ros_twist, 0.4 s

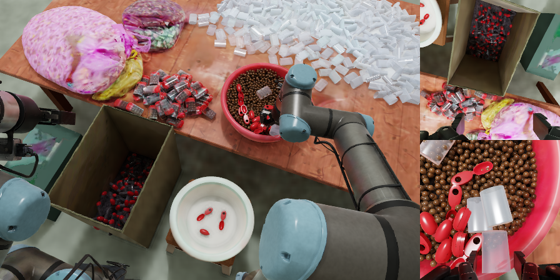R 540 -238 114, 0 0 -100, -36 -93 0, 52. L 377 357 407, 45 -1 -89, 0 100 -1, 88. Camera 51 -22 1014, 44 1 -90, 6 -100 2

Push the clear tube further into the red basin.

right_twist: {linear: {x: -0.003, y: 0.000, z: 0.010}, angular: {x: 0.00, y: 0.01, z: 0.00}}
right_gripper: {position: 0.048}
left_twist: {linear: {x: 0.000, y: 0.000, z: 0.000}, angular: {x: 0.00, y: 0.00, z: 0.00}}
left_gripper: {position: 0.088}
